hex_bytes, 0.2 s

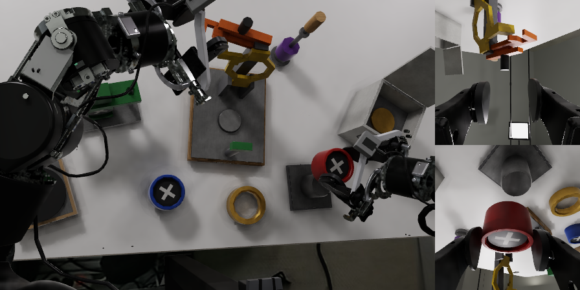R 360 583 82, -37 87 32, -67 0 -74, 62. L 101 448 234, 74 47 48, -55 0 84, 45. Camera 707, 24 95 18, 97 -25 0

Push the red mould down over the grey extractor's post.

8CD89B80B76983E72477180080080080080080075A
